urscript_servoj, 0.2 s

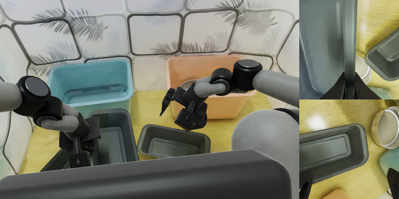R joints -37 73 -46 -123 -14 -31 -60, 352 -110 213, -6 47 -88, 47 79 39, 89. L joints -106 52 -117 -110 -25 -30 -33, 289 138 214, 1 -13 -99, -12 98 -13, 9. Camera -48 -10 790, 65 -4 -76, -10 -99 -3
servoj([-0.6499, 1.2682, -0.7951, -2.1422, -0.2378, -0.5463, -1.0418]) # right
rq_move(3) # right
servoj([-1.8491, 0.9065, -2.0354, -1.9174, -0.4348, -0.5300, -0.5728]) # left
rq_move(230) # left

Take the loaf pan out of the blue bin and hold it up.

servoj([-0.6971, 1.2131, -0.8255, -2.0497, -0.0456, -0.4116, -0.9288]) # right
rq_move(255) # left
